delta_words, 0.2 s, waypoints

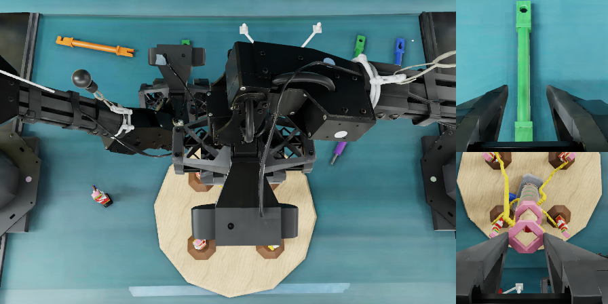R 19 500 111, 1 98 -18, -100 0 -1, 30. L -83 736 364, 2 64 77, 100 -1 -2, 33. Camera 775, 1 96 28, 100 -1 0

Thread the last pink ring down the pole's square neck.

R left 1 down 5 near 1 tipaway 0 close 10 L right 0 close 1
